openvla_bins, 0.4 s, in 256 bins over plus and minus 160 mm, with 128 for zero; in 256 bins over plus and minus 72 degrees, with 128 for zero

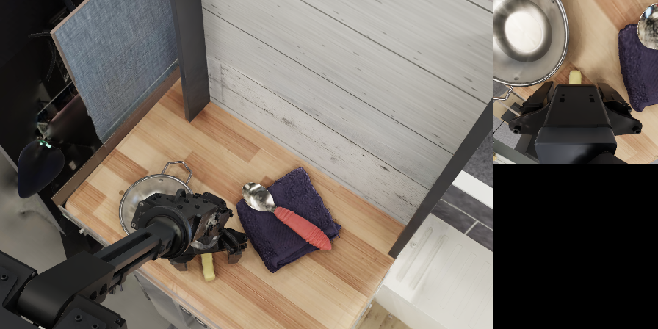R -49 117 772, 0 44 90, 99 -13 6, 55. Camera 762, 0 -44 -90

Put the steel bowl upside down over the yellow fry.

128 118 106 128 131 127 255
